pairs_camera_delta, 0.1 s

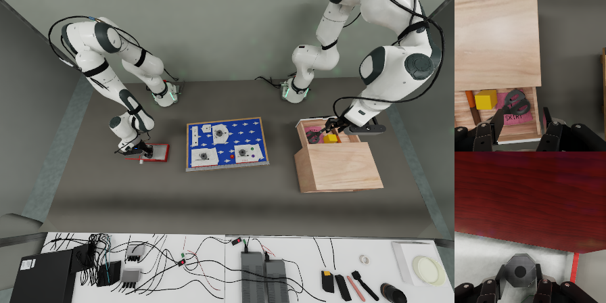R -572 24 1111, 7 52 85, -99 14 0, 39. L 496 -98 711, 4 33 94, -100 1 4, 53. Camera 1054, -4 -33 -94

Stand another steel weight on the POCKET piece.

R: position x=-1 y=-12 z=-23 rotation rx=-0.2 ry=-0.2 rz=-0.4 grip=-39 | L: grip=-1
